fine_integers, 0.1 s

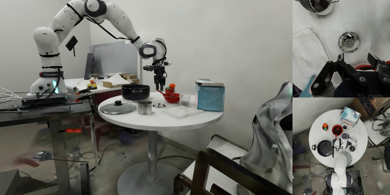R 670 -170 120, 2 0 -100, 3 100 0, 62. Camera 143 -1186 325, 38 90 -22, 92 -39 0
66952,-16988,11986,396,31231,41,6164

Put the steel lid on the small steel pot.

66294,-17639,12476,636,31421,-11,6186
